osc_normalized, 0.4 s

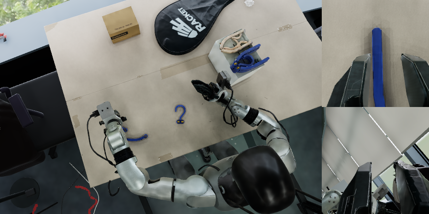R 332 -3 192, 49 68 55, 80 -10 -60, 18. L 372 329 47, 60 5 -80, 9 -100 0, 24. Camera 172 190 942, 17 -7 -98, -36 -93 0

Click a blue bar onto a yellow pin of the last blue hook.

[0.000, 0.000, 0.000, 0.000, 0.000, 0.000, 0.57, 0.010, 0.021, -0.002, 0.004, -0.012, 0.033, 0.39]
